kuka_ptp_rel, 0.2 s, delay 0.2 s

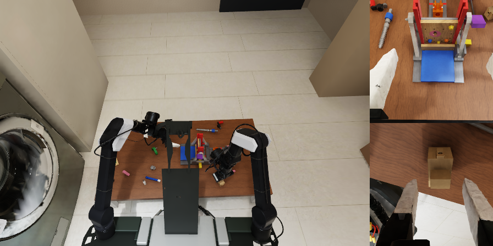R joints 30 107 -33 -8 -14 3, 217 -206 344, 1 1 -100, 42 -91 0, 47. L joints -24 113 -82 5 -44 60, 398 30 495, 0 -89 -46, -100 0 0, 100. Camera -175 -26 1455, 57 1 -82, 0 -100 -2

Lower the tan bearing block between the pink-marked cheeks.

R: PTP_REL {A1 -0.05, A2 0.06, A3 0.08, A4 -0.15, A5 0.11, A6 -0.31}
R: GRIP(2.2)
L: GRIP(101.0)
